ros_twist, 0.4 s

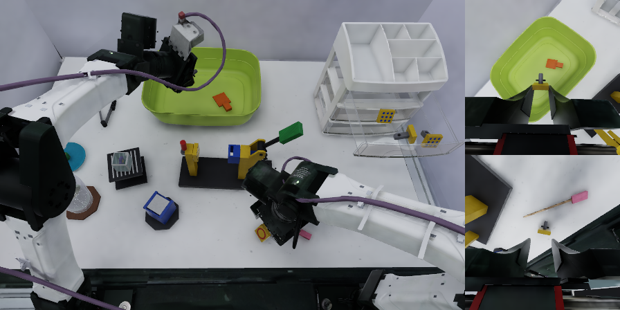R 168 -98 71, 19 -8 -98, -79 -60 -10, 49. L 537 106 168, 62 -55 -56, -73 -67 -15, 34. Camera -3 6 704, 49 -3 -87, -1 -100 3

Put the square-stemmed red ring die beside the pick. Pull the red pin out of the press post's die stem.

right_twist: {linear: {x: 0.000, y: 0.000, z: 0.000}, angular: {x: 0.00, y: 0.00, z: 0.00}}
right_gripper: {position: 0.050}
left_twist: {linear: {x: 0.075, y: 0.015, z: -0.112}, angular: {x: -0.11, y: 0.20, z: 0.22}}
left_gripper: {position: 0.000}
